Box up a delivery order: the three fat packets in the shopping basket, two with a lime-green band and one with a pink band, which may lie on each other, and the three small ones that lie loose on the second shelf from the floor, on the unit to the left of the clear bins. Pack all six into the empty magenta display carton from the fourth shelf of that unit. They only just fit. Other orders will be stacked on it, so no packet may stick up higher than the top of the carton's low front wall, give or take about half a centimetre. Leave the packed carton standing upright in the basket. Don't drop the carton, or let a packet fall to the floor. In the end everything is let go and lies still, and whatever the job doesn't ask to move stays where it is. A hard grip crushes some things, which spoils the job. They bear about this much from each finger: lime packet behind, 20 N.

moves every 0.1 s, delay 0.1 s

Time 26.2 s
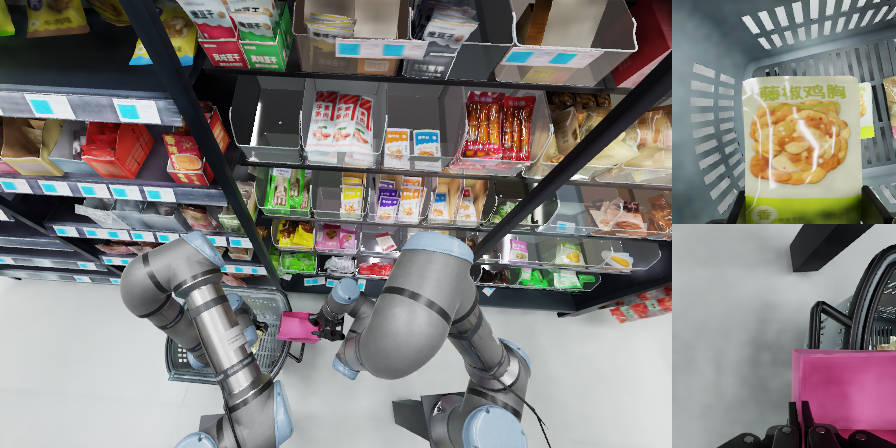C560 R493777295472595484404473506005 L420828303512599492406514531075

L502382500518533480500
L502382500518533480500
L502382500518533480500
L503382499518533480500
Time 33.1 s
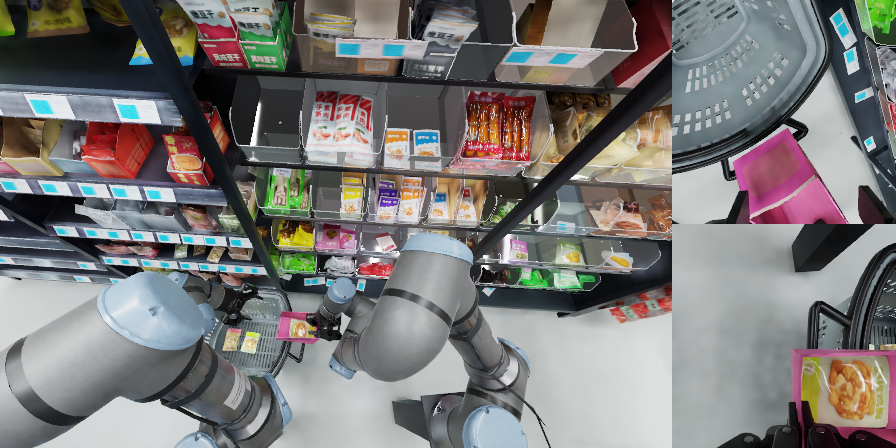C560 R490777295476596484403477506005 L431757309546589507555466577075

R469496502500500489496 L399523555540536530500
R477496501500500492496 L403530558539536529500
R485497501500500495496 L406534561538535529500
R491498501 L411540564537534528500
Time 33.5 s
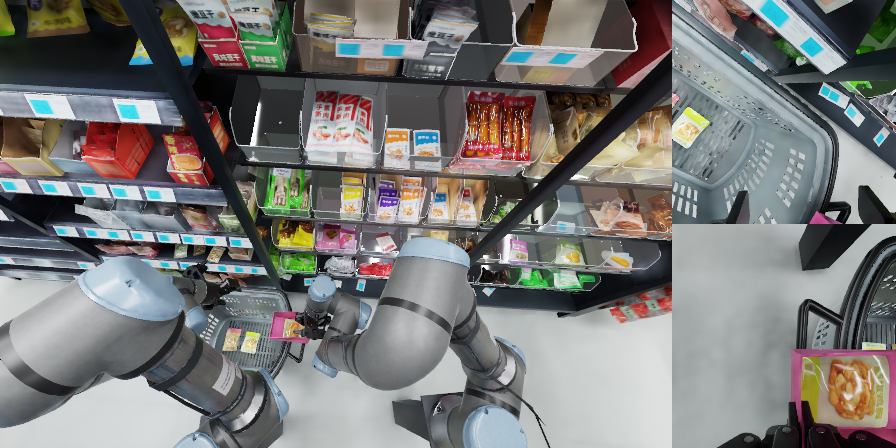C560 R483776295485597484401485506005 L407763323528592526582463543075

R495498501 L415544565536533527500
R497499501 L418547566536532527500
R498499500 L420549567535532526500
L426547563533529524500
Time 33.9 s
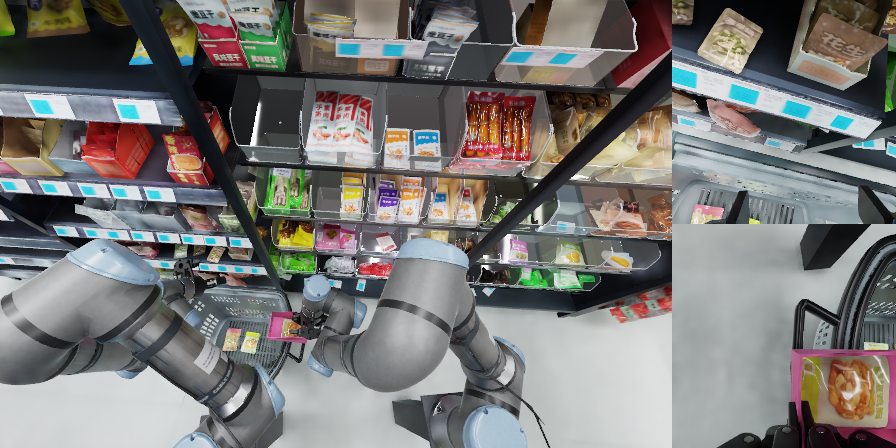C560 R482776295486598484401487506005 L386773339517586548597476509075

L432544559531527523500
L446536546525522518500
L459528535519517514500
L474519522512511509500
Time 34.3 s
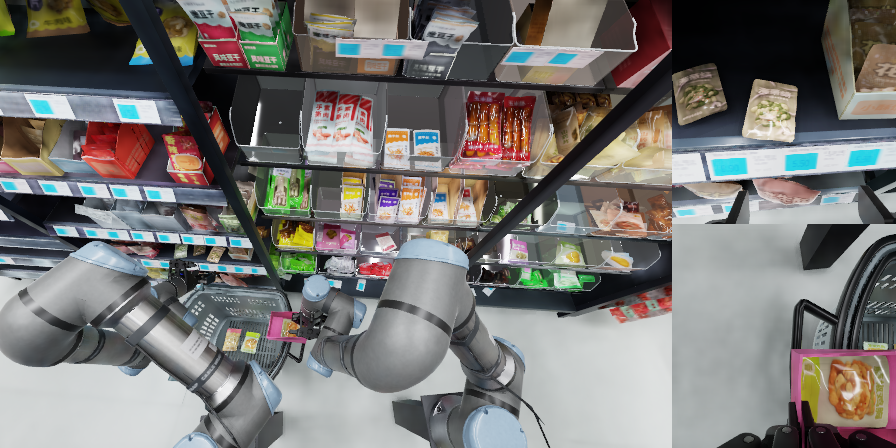C560 R482776295486598484401486506005 L370783353515575564598494484075

L484512513507506505500
L492507507504503503500
L496504503
L498503501
